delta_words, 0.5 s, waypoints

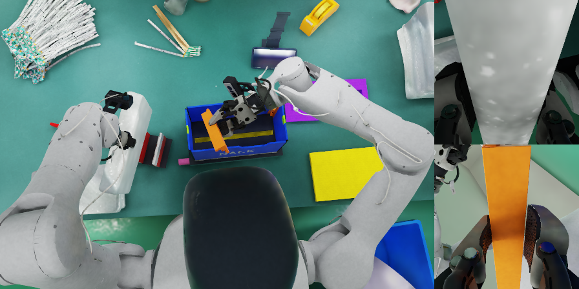R -6 941 200, -85 29 -43, 50 70 -51, 30. L -268 994 167, 2 100 3, 97 -1 -24, 48. Camera 1279, 0 99 16, 100 0 0

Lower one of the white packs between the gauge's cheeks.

R right 34 up 17 away 34 tipnear 9 cw 9 tipleft 1 close 20 L right 34 down 28 away 13 tipnear 2 ccw 2 tipleft 1 close 23
